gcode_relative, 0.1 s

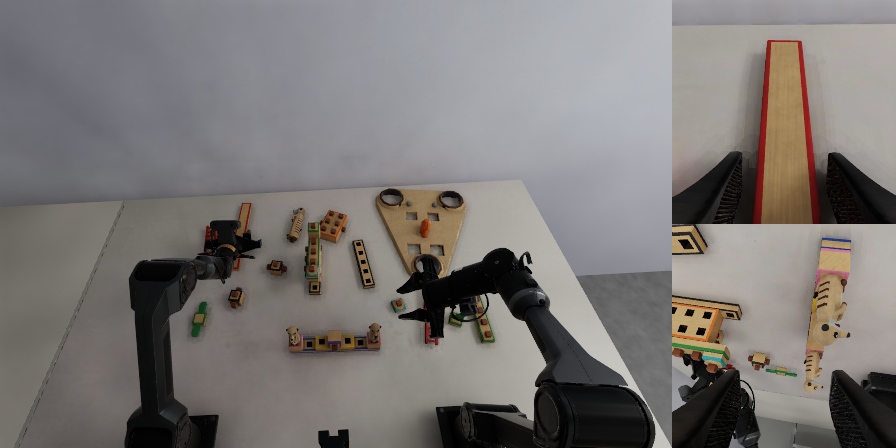R 227 -177 184, 15 64 -75, -99 4 -16, 50. L 562 269 15, 87 -3 -49, -4 -100 -1, 48. Camera -96 -35 887, 62 0 -79, -3 -100 -3

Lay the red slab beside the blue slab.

T2 G91 G1 X0.0 Y0.0 Z0.0 A0.0 B0.0 C0.0 S5.2
